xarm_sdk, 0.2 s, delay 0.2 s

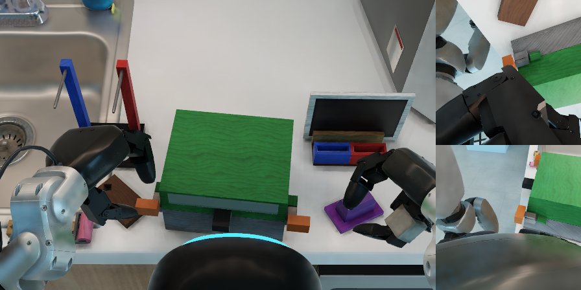R 261 -143 107, -17 80 -58, 98 21 -1, 26, tips -43 67 121, -38 99 115, -61 44 48. L 278 118 122, -12 -61 -78, 92 -37 15, 37, tips 40 64 123, 42 107 117, 60 45 48. Camera -114 -2 757, 59 3 -81, 4 -100 -2
right.set_servo_cartesian([261.2, -142.8, 107.2, -179.4, -54.6, 101.6])
right.set_gripper_position(232)
right.move_thumb(-42.7, 66.6, 120.9)
right.move_index(-37.7, 98.9, 115.3)
right.move_middle(-60.8, 44.4, 48.5)
left.set_servo_cartesian([277.6, 118.4, 122.0, 169.0, 37.3, 61.1])
left.set_gripper_position(317)
left.move_thumb(39.9, 64.4, 122.8)
left.move_index(41.6, 107.0, 117.5)
left.move_middle(60.4, 44.8, 47.5)

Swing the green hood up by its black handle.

right.set_servo_cartesian([260.6, -158.3, 120.6, -180.6, -51.0, 106.5])
right.set_gripper_position(284)
right.move_thumb(-42.7, 67.3, 120.7)
right.move_index(-37.3, 98.0, 115.0)
left.set_servo_cartesian([275.2, 97.4, 130.9, 165.1, 20.9, 49.0])
left.set_gripper_position(376)
left.move_thumb(39.8, 64.6, 122.8)
left.move_index(41.5, 106.9, 117.4)
